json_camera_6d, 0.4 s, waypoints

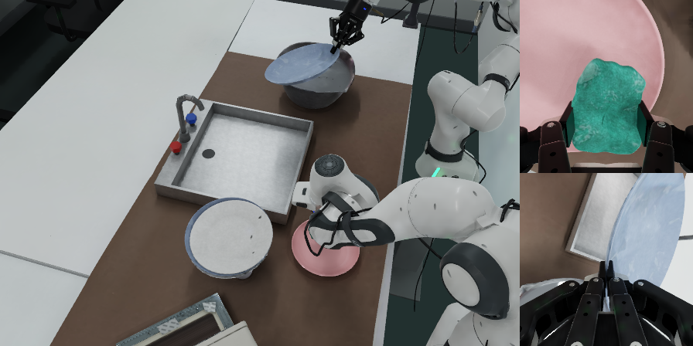R 234 -386 1413, -45 81 37, -85 -27 -45, 4. L 189 162 1330, 9 52 85, -49 -72 49, 56. Camera 1192, 0 -63 -77
{"right": {"position": [0.234, -0.386, 1.413], "rotation": [0.263, 0.515, -0.816, -0.853, -0.271, -0.447], "gripper": 0.004}, "left": {"position": [0.189, 0.162, 1.330], "rotation": [-0.866, 0.461, -0.194, -0.492, -0.720, 0.489], "gripper": 0.056}}

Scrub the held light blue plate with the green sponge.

{"right": {"position": [0.258, -0.425, 1.462], "rotation": [-0.026, 0.592, -0.806, -0.925, -0.320, -0.206], "gripper": 0.000}, "left": {"position": [0.193, 0.219, 1.333], "rotation": [-0.874, 0.378, -0.306, -0.486, -0.673, 0.558], "gripper": 0.016}}
